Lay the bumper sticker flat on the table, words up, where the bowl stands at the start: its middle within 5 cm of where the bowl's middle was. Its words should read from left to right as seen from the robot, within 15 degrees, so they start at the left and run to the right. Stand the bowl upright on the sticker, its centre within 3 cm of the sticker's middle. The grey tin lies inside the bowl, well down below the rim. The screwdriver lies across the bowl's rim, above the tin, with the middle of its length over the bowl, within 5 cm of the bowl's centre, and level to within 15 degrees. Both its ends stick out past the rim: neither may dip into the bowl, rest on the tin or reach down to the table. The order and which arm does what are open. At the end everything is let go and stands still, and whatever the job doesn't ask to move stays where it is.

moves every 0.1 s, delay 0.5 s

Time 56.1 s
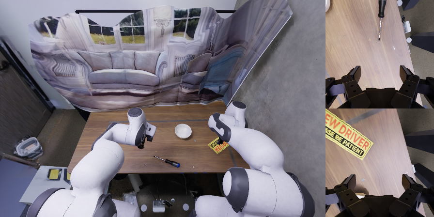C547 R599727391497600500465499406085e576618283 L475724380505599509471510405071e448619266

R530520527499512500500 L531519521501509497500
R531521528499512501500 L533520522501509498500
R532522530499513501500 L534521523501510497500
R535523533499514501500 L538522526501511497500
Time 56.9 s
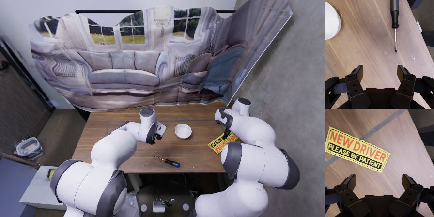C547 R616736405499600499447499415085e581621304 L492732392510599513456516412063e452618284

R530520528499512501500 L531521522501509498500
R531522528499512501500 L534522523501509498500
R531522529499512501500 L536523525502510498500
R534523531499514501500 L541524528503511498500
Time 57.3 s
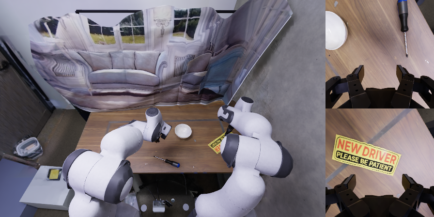C547 R625741412499600499438498421085e584625315 L501736398512598514449519416057e455619293

R526518524499511501500 L531521522502509498500
R522517520498509501500 L530521522502508499493
R517514516498507502500 L527520521502508499493
R515511514498507502500 L526518521503508499500
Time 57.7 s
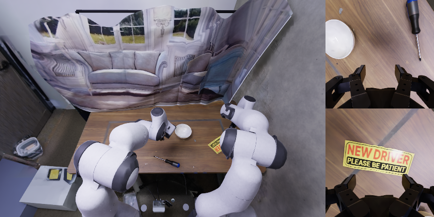C547 R633746420499600499430499429085e587631324 L509741403515598516442521421054e459622301

R513510513498507502500 L525517519503508499500
R511509510498506502500 L520516517502507500500
R507507507499504502500 L517514514502506500500
R504506504499503502500 L514513513501505500500
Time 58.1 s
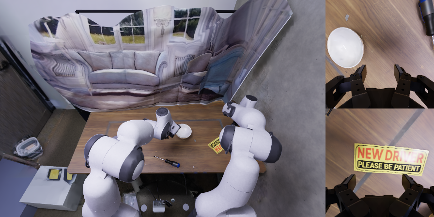C547 R641750427500600500424500435085e590636331 L518745409518597517437525426049e462626310

R503504502499503502500 L513511511501505500500
R502504501499503502500 L512511510501505500500
R501503500499502502500 L511511510502504500500
R501504500498502502500 L511511510502504501500
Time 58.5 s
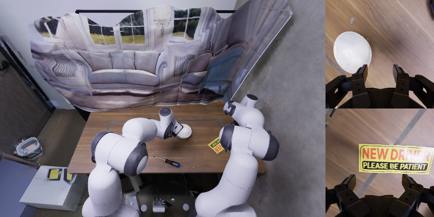C547 R644752430500600499421499438085e591640335 L524748413520596518433527431047e464629315

R501504500 L510510509501504501500
R501503501 L508509507501503501500
R501502501 L505508506
L503507505
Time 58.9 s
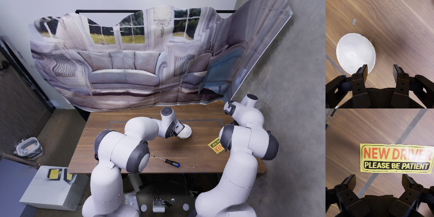C547 R644752431500600499421499439085e592641336 L527750416521596518431528433047e466631318

L502507504
L502506504
L501506503
L501504503
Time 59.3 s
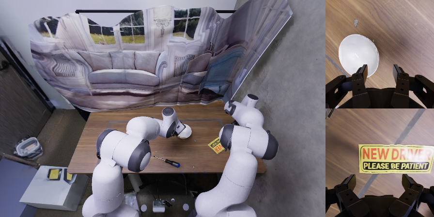C547 R645753431498600498420497440085e592642337 L529751417521596519430528435047e467632320

L500502502
L500500501
hold
hold
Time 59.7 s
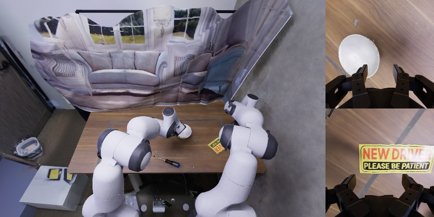C547 R645753431498600498420497440085e592642337 L530752418521596519429528435047e467632320

hold
hold
hold
hold
